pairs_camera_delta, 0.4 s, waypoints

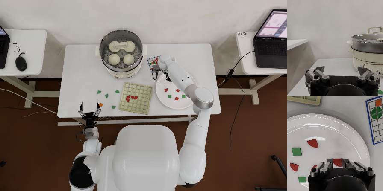R 205 -115 1453, 25 30 92, 4 -95 30, 25. L -342 39 1246, -13 -88 46, 99 -8 12, 90. Camera 1396, 1 -30 -95

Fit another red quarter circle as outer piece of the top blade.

R: position x=-105 y=+23 z=-23 rotation rx=+0.4 ry=-9.0 rz=-29.2 grip=-5
